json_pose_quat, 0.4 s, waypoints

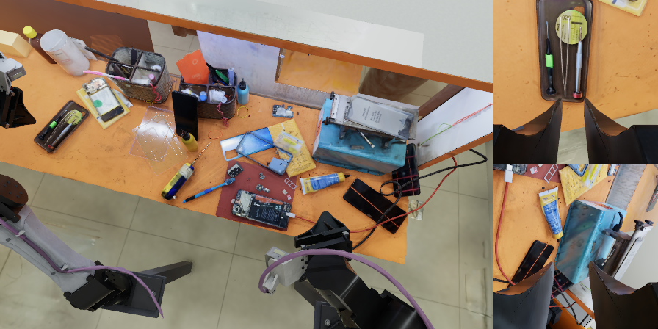R 219 -152 200, 64 30 -70, 67 23 71, 36. L 391 623 133, 45 -18 -87, -38 -93 0, 21. Camera 154 1 774, 28 4 -96, 15 -99 0
{"right": {"position": [0.219, -0.152, 0.200], "rotation": [0.196, 0.524, 0.760, 0.331], "gripper": 0.036}, "left": {"position": [0.391, 0.623, 0.133], "rotation": [0.047, 0.950, -0.186, 0.248], "gripper": 0.021}}

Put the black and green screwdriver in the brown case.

{"right": {"position": [0.218, -0.152, 0.200]}, "left": {"position": [0.387, 0.620, 0.146], "rotation": [0.050, 0.943, -0.194, 0.264], "gripper": 0.020}}
